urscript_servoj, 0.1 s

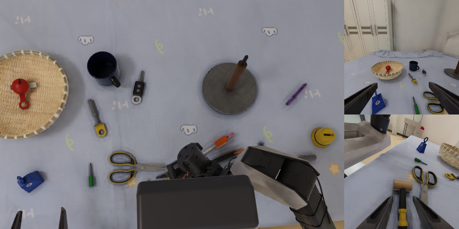R joints 53 125 -47 -34 17 -62, 196 58 29, -4 72 -69, 92 29 26, 38. L joints 0 2 -1 -2 1 -2, 143 333 220, 96 0 -29, 0 -100 2, 94. Camera 168 32 1002, 23 -2 -97, -8 -100 0
servoj([0.9185, 2.1762, -0.8178, -0.5856, 0.2933, -1.0764]) # right
rq_move(152) # right
servoj([-0.0082, 0.0323, -0.0152, -0.0378, 0.0138, -0.0340]) # left
rq_move(0) # left

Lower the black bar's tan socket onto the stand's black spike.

servoj([0.9229, 2.2060, -0.8346, -0.5996, 0.2884, -1.0736]) # right
rq_move(155) # right
